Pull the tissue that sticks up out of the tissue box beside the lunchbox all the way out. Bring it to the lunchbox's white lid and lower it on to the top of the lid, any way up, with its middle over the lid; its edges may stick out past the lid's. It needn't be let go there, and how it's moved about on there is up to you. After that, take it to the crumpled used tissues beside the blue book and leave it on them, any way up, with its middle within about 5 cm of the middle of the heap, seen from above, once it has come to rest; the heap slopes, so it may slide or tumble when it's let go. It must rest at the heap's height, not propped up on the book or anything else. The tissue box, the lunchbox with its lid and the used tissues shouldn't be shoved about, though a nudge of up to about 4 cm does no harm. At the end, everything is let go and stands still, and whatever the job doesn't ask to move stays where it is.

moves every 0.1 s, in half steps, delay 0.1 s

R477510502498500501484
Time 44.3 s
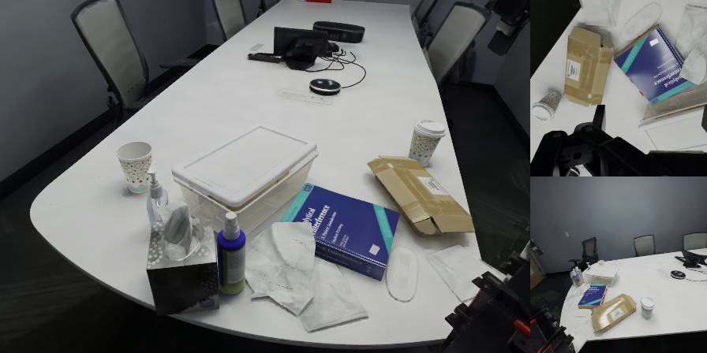C536 R578531358502596528409513461088e667457259

R454518501496502501484
R412534503494504500486
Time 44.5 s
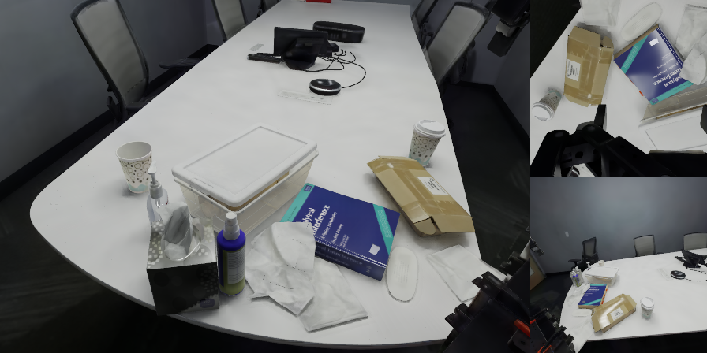C536 R578531358502596528409513461081e666457260

R377548500490506501500
R344560503485506501500
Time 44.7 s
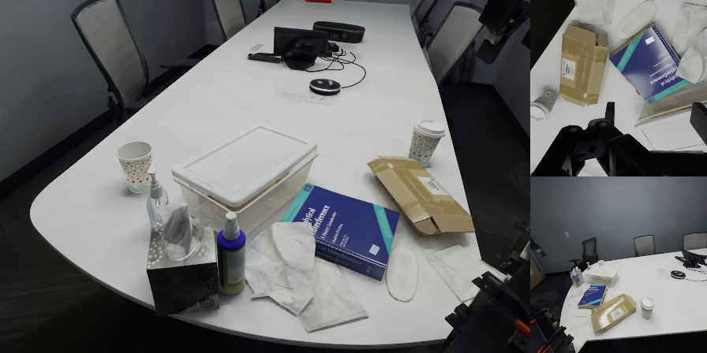C536 R573533358502596528409513461072e663453263

R324570506483508500500
R314574512481508500500
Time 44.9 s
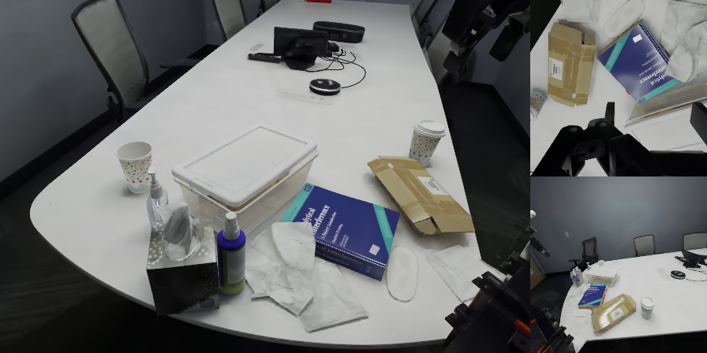C536 R563537358501596526408512462072e656448269

R308578514479510501500
R307578517479510501500
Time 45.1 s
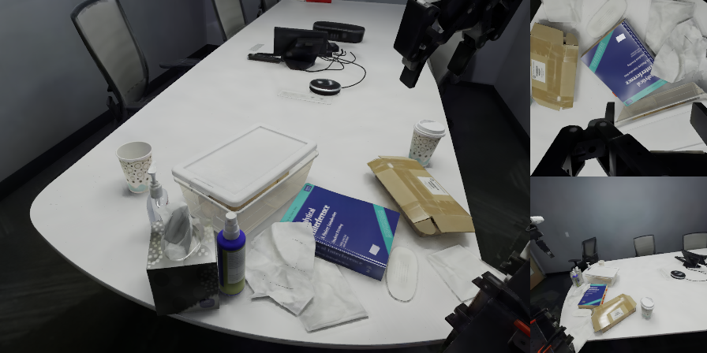C536 R550542357501597523408510462072e645442279

R308576520479508501500
R307578519479508501500
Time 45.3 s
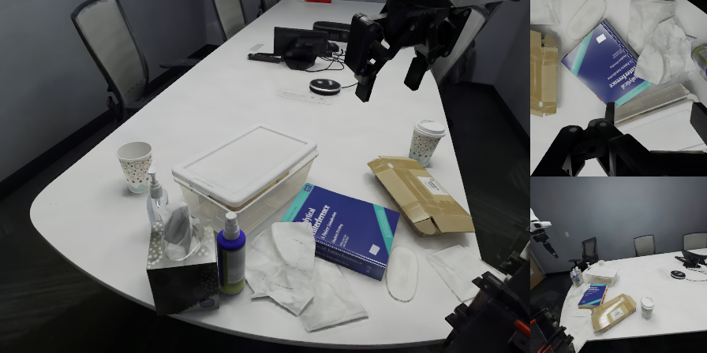C536 R538547357502598519407509464072e634439291

R305580519480510503500
R307586519478510503500
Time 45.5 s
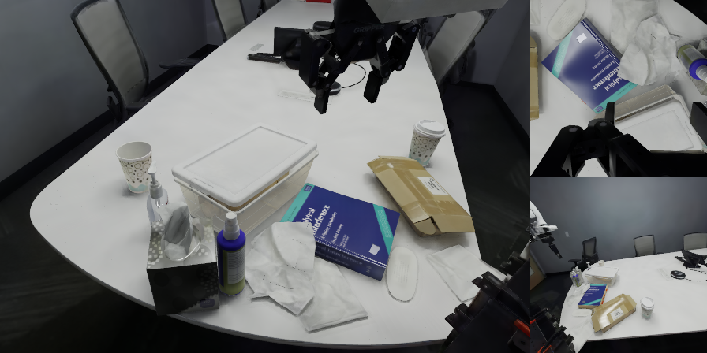C536 R525553358502599515407507464072e624439304

R309592516478512503500
R315600516480510503500
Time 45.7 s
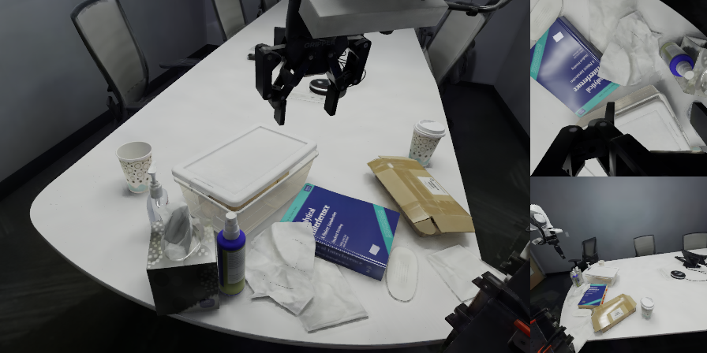C536 R512558359501599511406505466072e615442318

R320608512485508499500
R330616511489508498500
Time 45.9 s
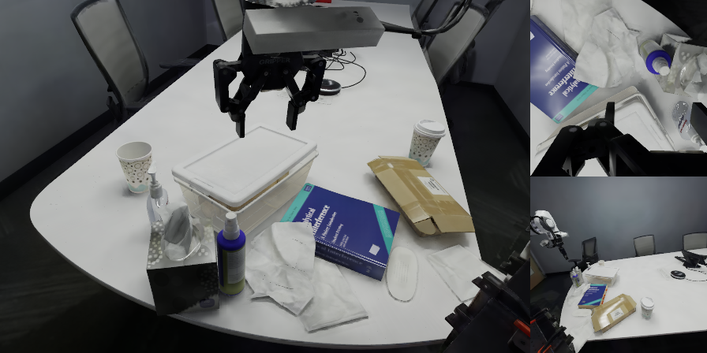C536 R499565359499600506406501467072e606449330

R337622512492506496500
R354618513494506496500
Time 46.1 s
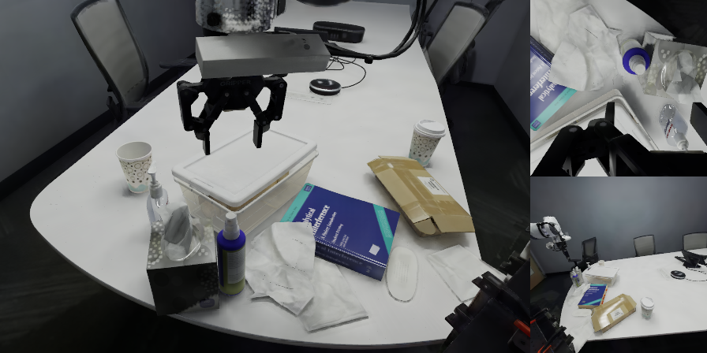C536 R488573359498600503405499468072e596457338

R370610516496506495500
R396588517499506496500
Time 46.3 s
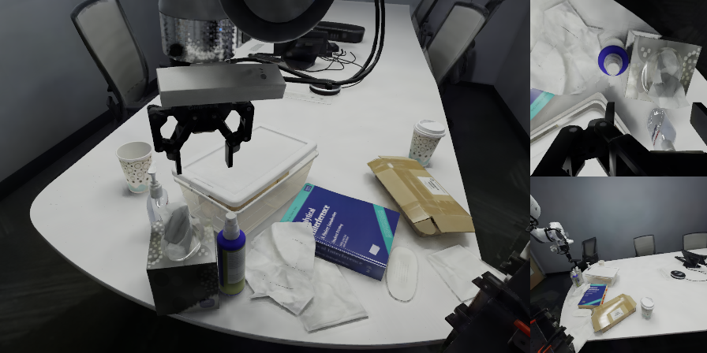C536 R478582359499600501405499469072e587467342

R417568518501504496500
R449540518
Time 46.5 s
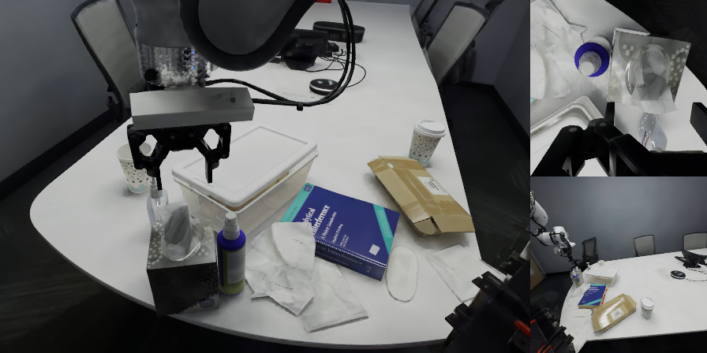C536 R470589359499600499405498469072e580475343

R472518516503504497500
R486504515505502496500
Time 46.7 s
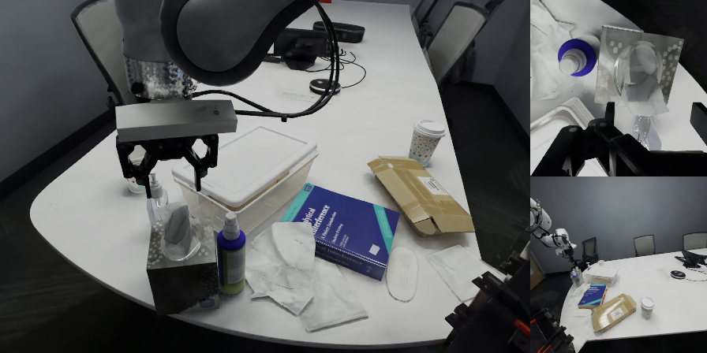C536 R466593359499600498405498470072e577480344

R496496514505502496500
R501496510505502496500
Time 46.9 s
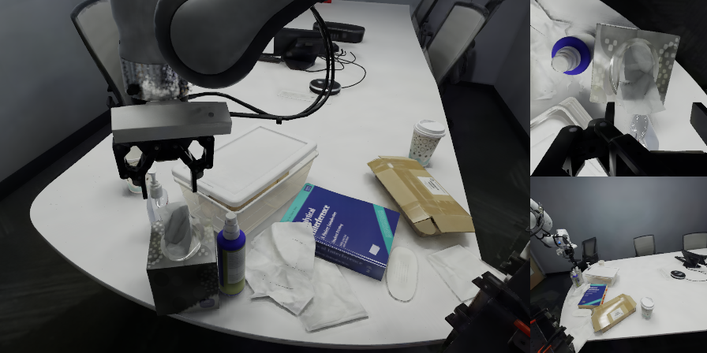C536 R465593360498600498404498470072e576482344

R503498509504500494500
R503500508505500496500
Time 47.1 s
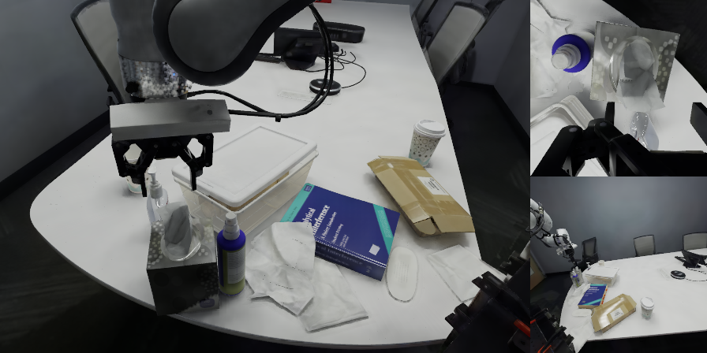C536 R465593361499600498404498470072e576482344

R501502504
hold
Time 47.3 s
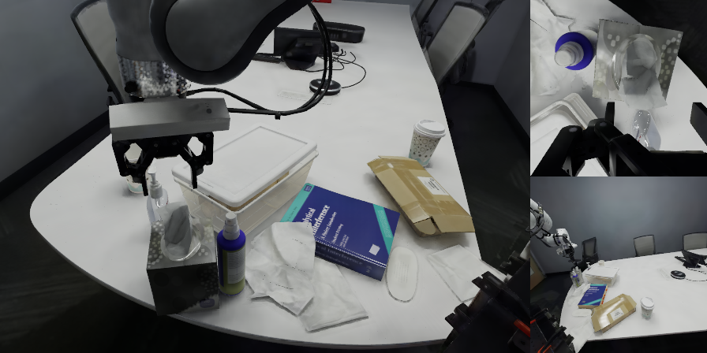C536 R465592361500600500405500470072e576482343

hold
hold
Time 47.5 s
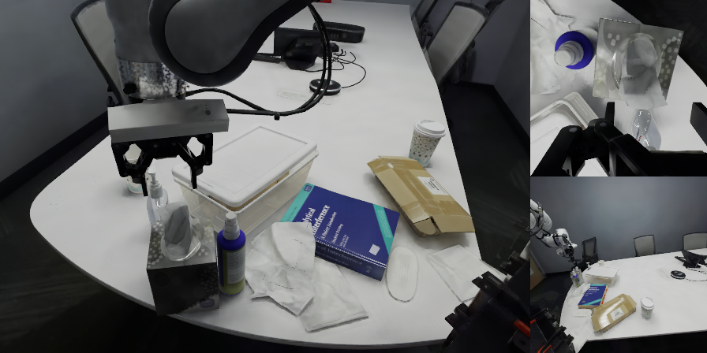C536 R465593361500600500404500470072e575482343

hold
hold
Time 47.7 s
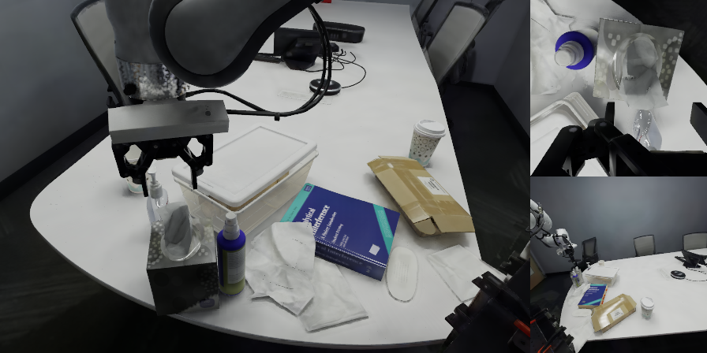C536 R465593361500600501404501471072e575482343

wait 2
R503518497
R506538494
R508560493
R507578491498498501500
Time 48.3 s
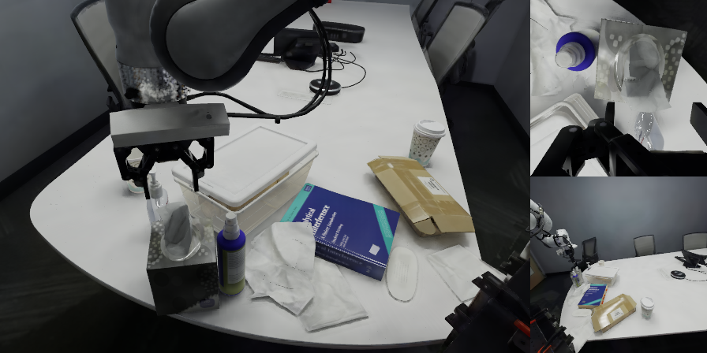C536 R466595361501600500404501471072e575483343

R503582490
R499580492
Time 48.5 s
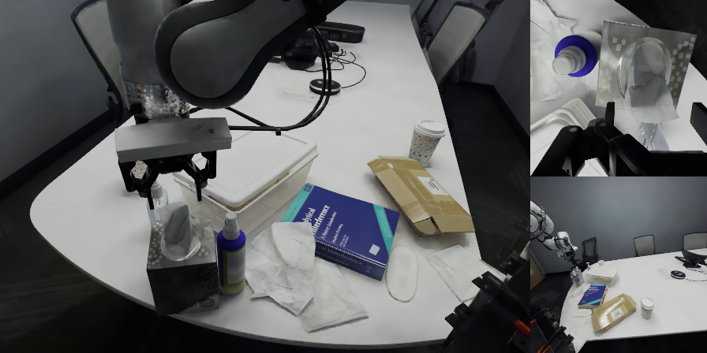C536 R467601361502600500405502470072e574486344

R496568495
R493556498
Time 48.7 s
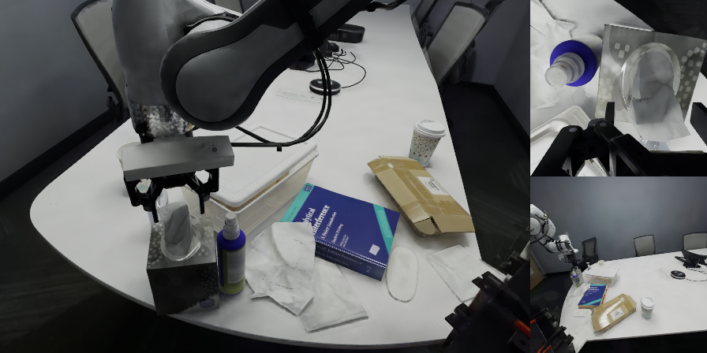C536 R468607360503600499405502470072e573489344

R489534500
R487516500
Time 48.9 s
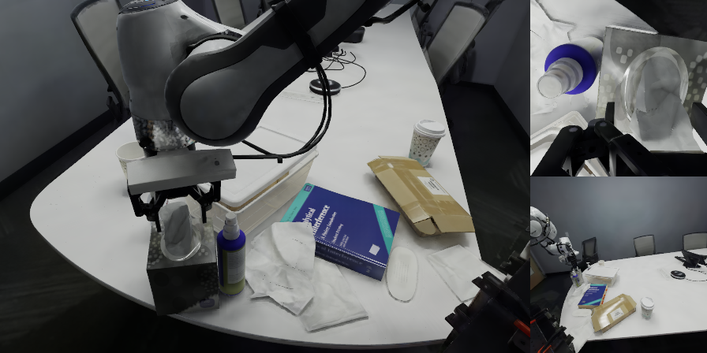C536 R468611360503600499405503470072e572491345

R487504500502500506500
R488500502502500506500
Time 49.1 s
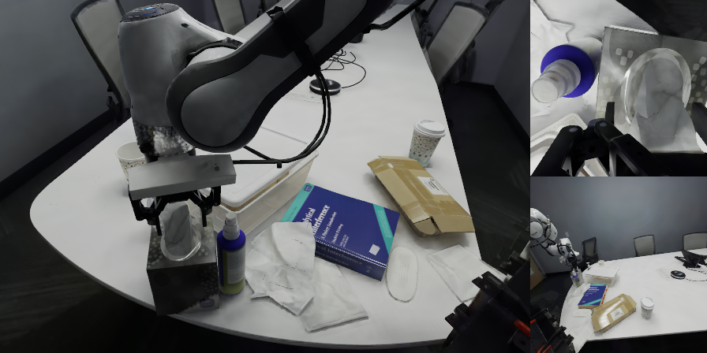C536 R468613360503600499405502470072e572492345

R490500501
R494500500
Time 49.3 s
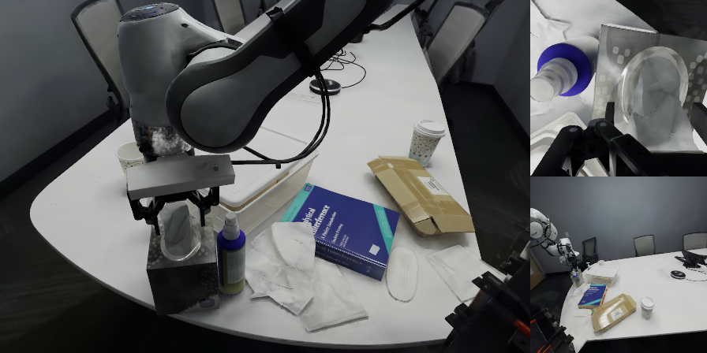C536 R467613360502600500405501470072e571492344

hold
hold
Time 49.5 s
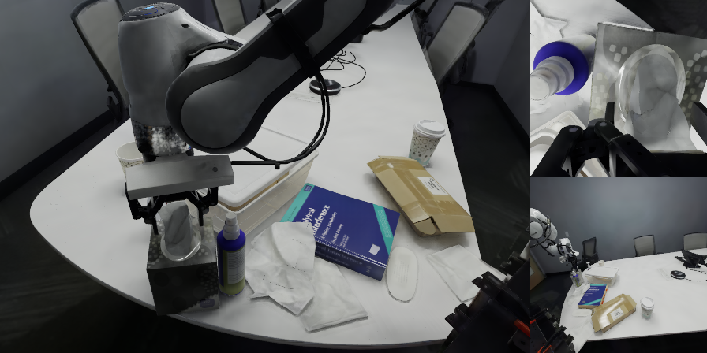C536 R467613360501600500405501470072e571492344

hold
hold
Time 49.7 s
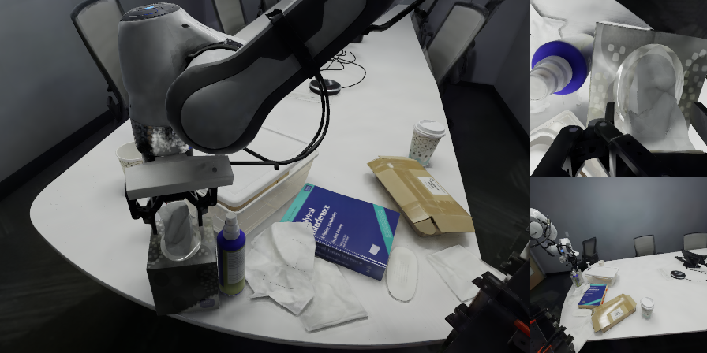C536 R466613360500600500405500470072e571492344

R504502499
R504500499
R504500499
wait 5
R503498501500500500460
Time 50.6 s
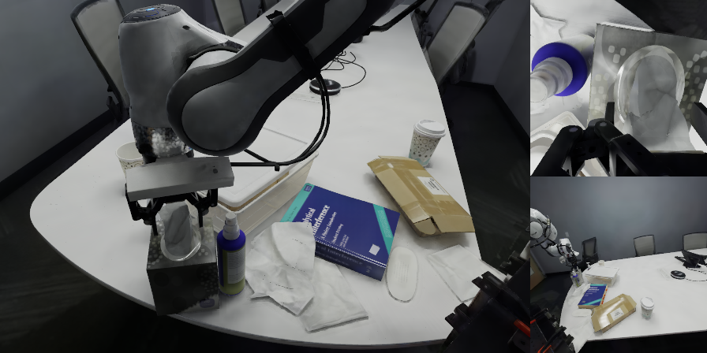C536 R467613360500600500405500470072e571492344

R503498501500500500460
R503498501500500500460
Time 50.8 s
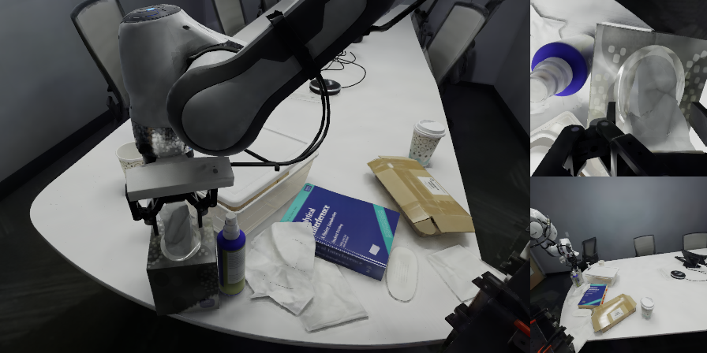C536 R467613360500600500405500470064e571492344

R502498499500500500460
R502498499500500500460
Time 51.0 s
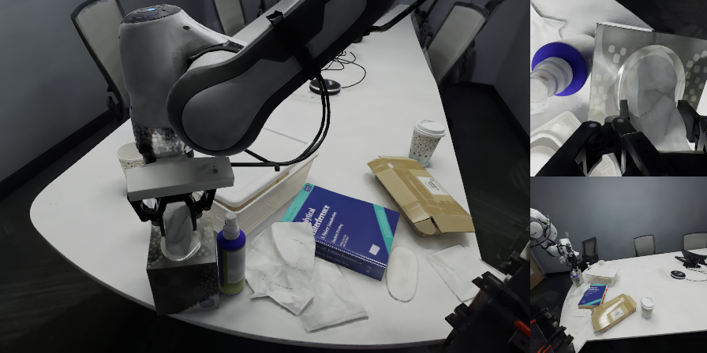C536 R467613360500600500405500470045e571492344

R502498499500500500460
R502498499500500500460
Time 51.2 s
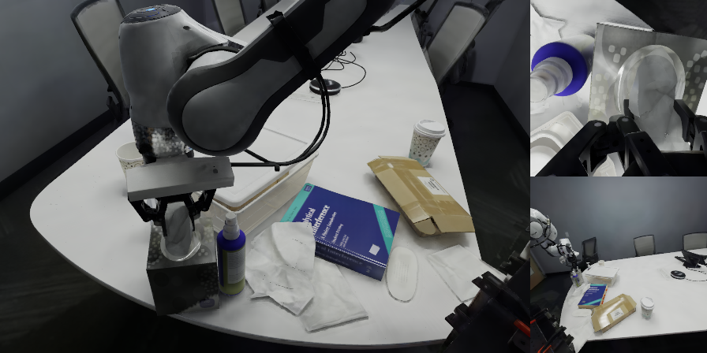C536 R467613360500600500405500470042e571492344

R502498499500500500460
hold
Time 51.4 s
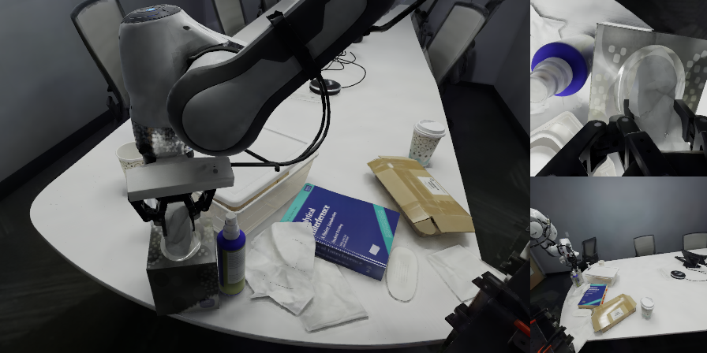C536 R467613360500600500405500470042e571492344

hold
hold
hold
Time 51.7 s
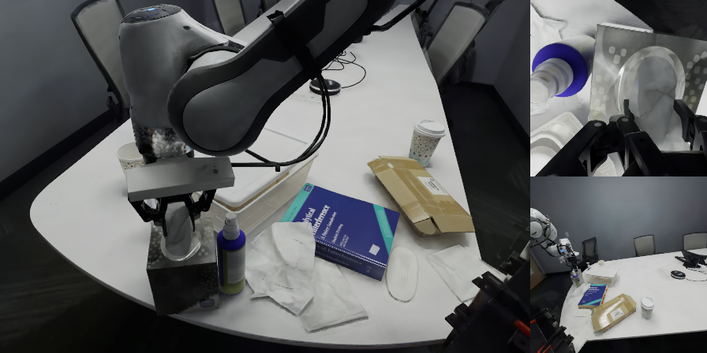C536 R467613360500600500405500470042e571492344

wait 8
R500476500
R500452500
R500426500
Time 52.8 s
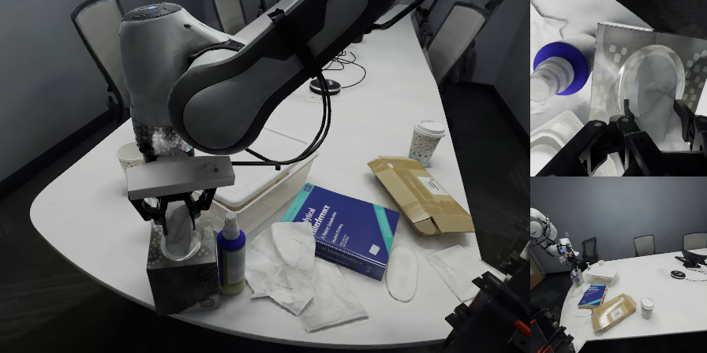C536 R467612360500600501405500470042e572491344

R503408497
R515388505
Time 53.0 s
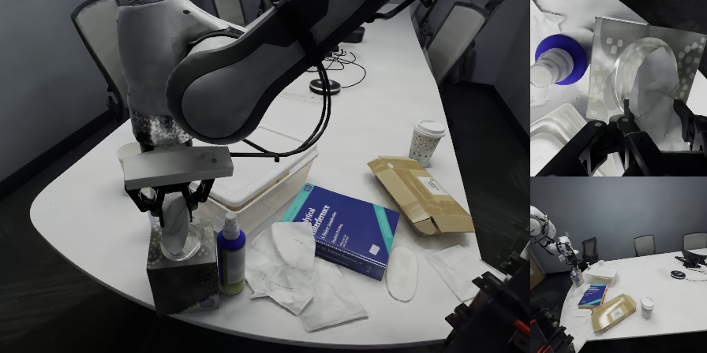C536 R465607361499600502405499470042e573488344

R520376516494498496490
R539408565494482496490
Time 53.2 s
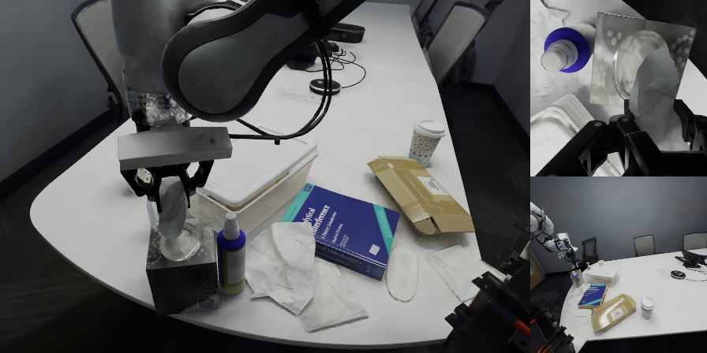C536 R465599362498600503405499470042e575484343

R555446608494466494490
R567486642492456494490
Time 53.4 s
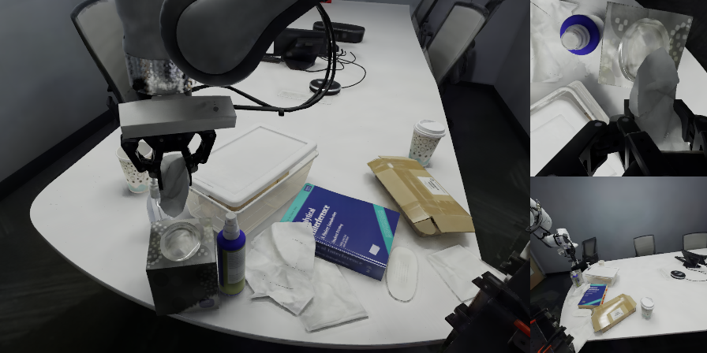C536 R467591368499600504406500467042e577480344

R567512657490454495490
R562518659489454498490
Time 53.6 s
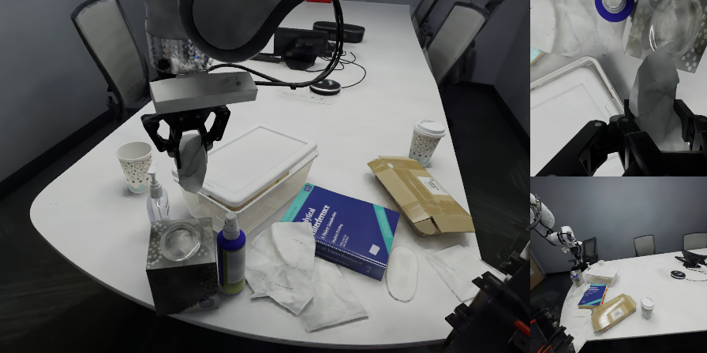C536 R473589381500600505410502457042e581479348

R550518656489454498490
R539518654489452500490
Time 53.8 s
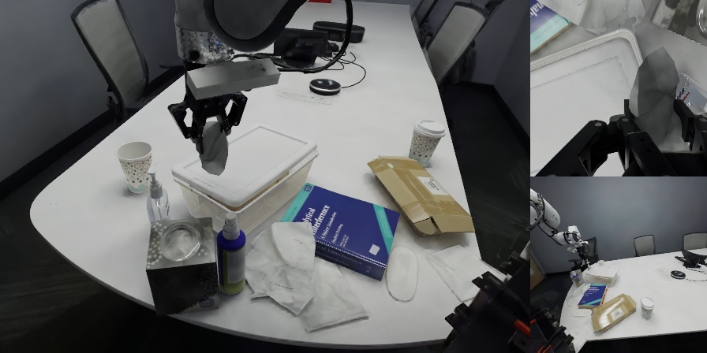C536 R480590394501600505415503448042e584480353

R533518654489452500490
R523538638489460500490
